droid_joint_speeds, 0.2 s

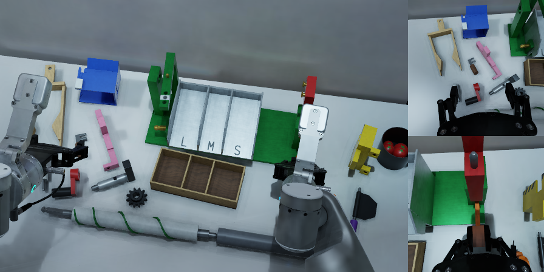R joints 39 11 -37 -80 68 48 -59, 613 -112 67, 70 -5 -71, -3 -100 4, 16. L joints -29 45 15 -112 -106 61 68, 526 294 186, 71 1 -71, 1 -100 0, 71. Camera 103 -15 1043, 48 8 -87, 15 -99 0

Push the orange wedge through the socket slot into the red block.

[0.13, -0.03, -0.03, 0.19, -0.03, -0.02, 0.11, 1.00, 0.00, 0.00, 0.00, 0.00, 0.00, 0.00, 0.00, 0.00]
